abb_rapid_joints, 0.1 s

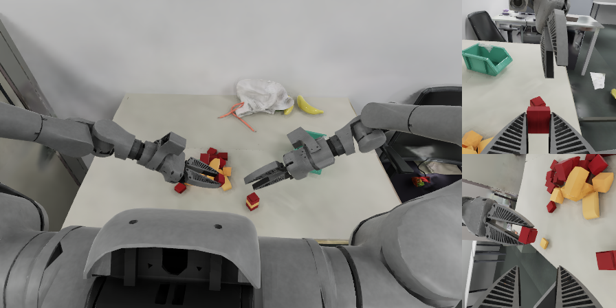R joints 25 -63 -138 -94 111 -49 46, 388 -106 180, -15 83 -53, 27 -48 -83, 51. L joints -29 59 155 -112 -67 -17 -28, 409 9 158, 4 -85 -53, -100 -8 5, 30. Camera -86 -37 821, 67 0 -74, 4 -100 3
T_ROB_R: MoveAbsJ [25.0,-63.2,-138.5,-93.7,111.0,-49.1,46.0], vmax, fine, tool0;
T_ROB_R: g_MoveTo 50.8;
T_ROB_L: MoveAbsJ [-28.8,58.7,155.4,-111.9,-67.3,-17.3,-27.8], vmax, fine, tool0;
T_ROB_L: g_MoveTo 30.2;

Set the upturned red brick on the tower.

T_ROB_R: MoveAbsJ [21.0,-62.8,-138.1,-92.1,112.9,-46.4,49.6], vmax, fine, tool0;
T_ROB_R: g_MoveTo 51.6;
T_ROB_L: MoveAbsJ [-24.6,62.3,153.4,-110.4,-64.7,-22.3,-29.9], vmax, fine, tool0;
T_ROB_L: g_MoveTo 0.0;
